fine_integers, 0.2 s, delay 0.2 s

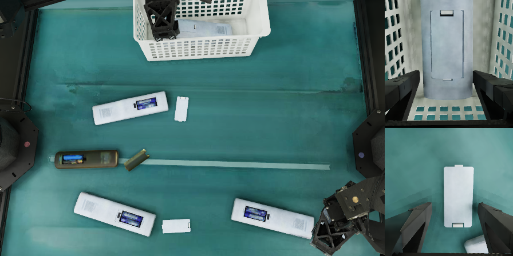R -164 -307 16, -17 -22 -96, -81 59 0, 40. L 294 62 74, 1 -17 -99, -100 -7 0, 49. Camera -164 3 809, 26 0 -96, 1 -100 0
-16363,-30729,1558,13116,-25684,1795,3953,29354,6199,7389,22131,-20545,1929,4872

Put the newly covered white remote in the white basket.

-16223,-30734,1569,13125,-25691,1896,3962,29356,6198,7391,22120,-20543,1912,3278
